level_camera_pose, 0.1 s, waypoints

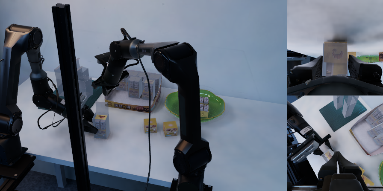R -138 634 1074, -31 90 31, 76 4 65, 0. L -176 760 1033, 86 49 -16, 17 2 99, 47. Camera 803, 0 52 86, 100 0 0
R466659519469590531576504565000 L456690508586549484517502599047

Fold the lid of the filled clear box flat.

R463668520475592529577500564000 L456690508586549484517501598037
